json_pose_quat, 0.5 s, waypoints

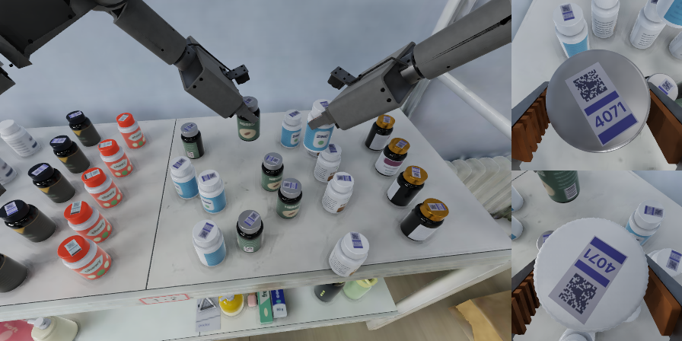R 554 -121 185, 40 51 -77, 79 -62 0, 50. L 604 20 163, 22 -61 -76, -94 -34 0, 48. Base. Head 0 49. Camera 185 1 453, 66 0 -75, 1 -100 0
{"right": {"position": [0.554, -0.121, 0.185], "rotation": [0.149, -0.845, -0.410, -0.308], "gripper": 0.050}, "left": {"position": [0.604, 0.020, 0.163], "rotation": [0.199, 0.768, -0.540, 0.281], "gripper": 0.048}, "base": [0.000, 0.000, 0.000], "head": [0.000, 0.853]}

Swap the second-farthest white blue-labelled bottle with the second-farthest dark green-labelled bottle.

{"right": {"position": [0.555, -0.121, 0.185], "rotation": [0.149, -0.845, -0.411, -0.309], "gripper": 0.037}, "left": {"position": [0.622, -0.006, 0.119], "rotation": [0.156, 0.839, -0.422, 0.307], "gripper": 0.037}, "head": [0.000, 0.850]}
